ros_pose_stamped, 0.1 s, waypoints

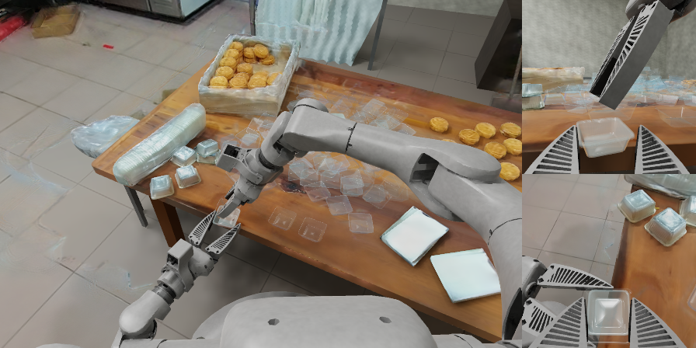R 546 138 75, 14 48 -87, 96 -28 0, 54. L 530 144 19, 84 -54 -4, -54 -84 0, 73. Camera -58 38 848, 68 0 -73, -2 -100 -2
right_pose: {position: {x: 0.5464, y: 0.1375, z: 0.0750}, orientation: {x: -0.772, y: -0.581, z: -0.206, w: 0.157}}
right_gripper: {position: 0.0537}
left_pose: {position: {x: 0.5303, y: 0.1441, z: 0.0195}, orientation: {x: 0.691, y: -0.202, z: 0.667, w: 0.195}}
left_gripper: {position: 0.0731}

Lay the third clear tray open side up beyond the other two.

right_pose: {position: {x: 0.5271, y: 0.0830, z: 0.0796}, orientation: {x: -0.771, y: -0.582, z: -0.204, w: 0.157}}
right_gripper: {position: 0.0527}
left_pose: {position: {x: 0.5440, y: 0.1478, z: 0.0253}, orientation: {x: 0.691, y: -0.197, z: 0.668, w: 0.192}}
left_gripper: {position: 0.0682}
